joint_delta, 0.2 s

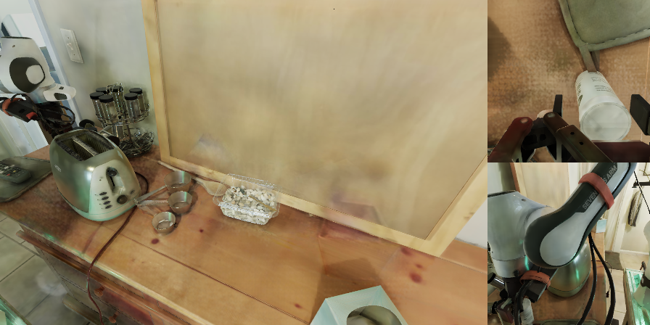R joints 28 11 7 -124 -2 136 37, 462 318 63, 0 0 -100, 0 100 0, 70. Camera 95 -571 544, 74 34 -58, 46 -89 6

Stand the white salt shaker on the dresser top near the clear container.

R500502500498500507501501
